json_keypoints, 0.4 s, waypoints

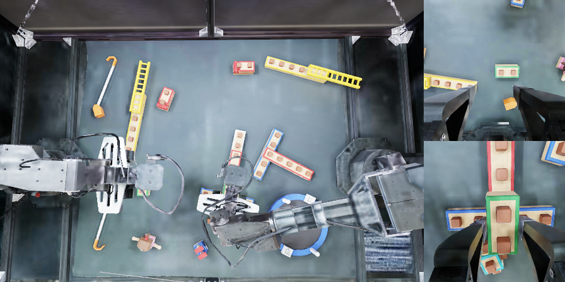R -63 -45 62, 26 -6 -96, -21 -98 0, 31. L -3 182 204, 0 -17 -99, -100 1 -1, 43. Camera 0 -7 853, 11 1 -99, 0 -100 -1
{"right": {"points": [-94.8, -37.5, 177.4, -57.9, -19.9, 61.8, -68.5, -69.3, 61.9]}, "left": {"points": [-3.3, 201.8, 322.4, -34.6, 182.4, 203.9, 28.7, 181.5, 204.2]}}

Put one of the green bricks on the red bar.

{"right": {"points": [-90.7, -41.7, 172.3, -56.6, -40.5, 56.9, -60.9, -60.0, 57.1]}, "left": {"points": [-2.7, 202.3, 322.2, -34.6, 182.5, 203.8, 29.7, 181.4, 204.1]}}
